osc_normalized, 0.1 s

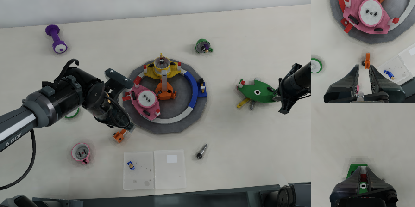R 318 -379 40, 11 7 -99, -89 46 -7, 10. L 242 127 118, 11 -7 -99, -62 -79 -1, 23. Camera 2 0 695, 43 2 -90, -4 -100 -4

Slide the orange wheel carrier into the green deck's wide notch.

[0.000, 0.000, 0.000, 0.000, 0.000, 0.000, 1.00, 0.002, -0.010, -0.030, 0.014, 0.020, -0.009, 0.53]
